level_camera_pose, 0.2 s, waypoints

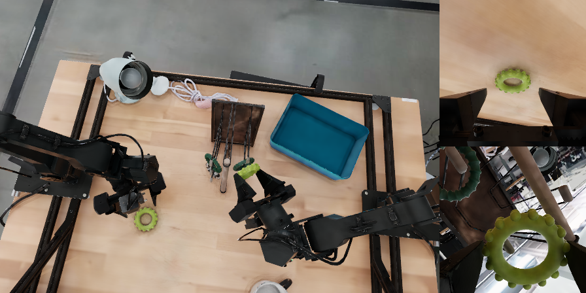R 78 700 170, -48 12 87, -75 -57 -34, 66. L -209 863 115, 19 87 -46, 92 0 39, 79. Camera 910, 2 95 33, 100 -2 0
R520675292452512587425443466066 L448716279519587454592500539079

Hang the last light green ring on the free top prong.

R520675293452512587425443466025 L448716279519587454592500539080
